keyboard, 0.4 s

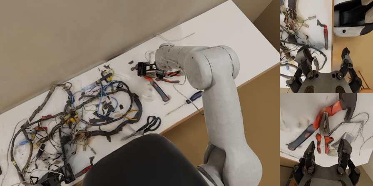R 104 951 422, -7 99 14, 1 -14 99, 78. L -313 901 -117, 37 91 21, 49 0 -87, 99. Camera 1006, 0 95 30, 100 0 0

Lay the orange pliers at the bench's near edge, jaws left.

R> d1 f27 x1
